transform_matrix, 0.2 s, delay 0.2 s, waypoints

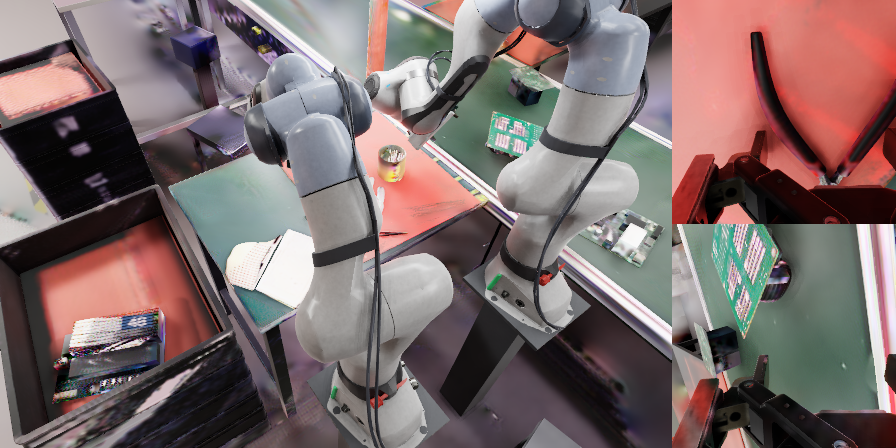R 451 -398 124, -11 -78 -62, 20 59 -78, 88. L 661 -25 4, 0 0 -100, -51 86 0, 87. Camera -248 475 940, 53 -37 -76, -56 -83 0
right matrix: -0.974 0.198 -0.108 0.451 0.207 0.594 -0.777 -0.398 -0.090 -0.780 -0.620 0.124; gripper: 0.088
left matrix: -0.859 -0.511 -0.003 0.661 -0.511 0.859 0.004 -0.025 0.000 0.005 -1.000 0.004; gripper: 0.087

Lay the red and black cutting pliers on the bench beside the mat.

right matrix: -0.975 0.199 -0.099 0.451 0.202 0.602 -0.773 -0.398 -0.094 -0.773 -0.627 0.124
left matrix: -0.855 -0.519 -0.006 0.664 -0.519 0.855 0.005 -0.025 0.002 0.007 -1.000 0.013; gripper: 0.012
